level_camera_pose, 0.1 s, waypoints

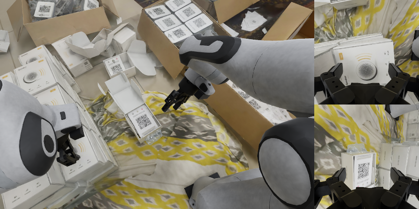R 60 661 306, -54 72 -44, -59 -69 -42, 85. L -265 555 128, 2 100 -1, 39 -1 -92, 85. Camera 865, 1 90 44, 100 -1 0
R515665327446572456441431458085 L434639282502600499539499408085

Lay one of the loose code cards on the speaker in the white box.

R516663327447572456441431458084
